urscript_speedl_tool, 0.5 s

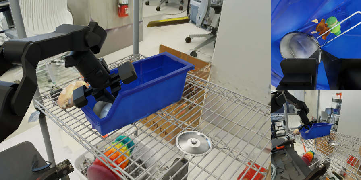R -54 431 617, 44 88 20, 88 -46 11, 4. Camera 509, 0 54 84, 100 0 0

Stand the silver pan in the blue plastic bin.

speedl(in_tool([-0.003, -0.003, 0.000, -0.01, 0.01, 0.00]), a=5)
rq_move(255)
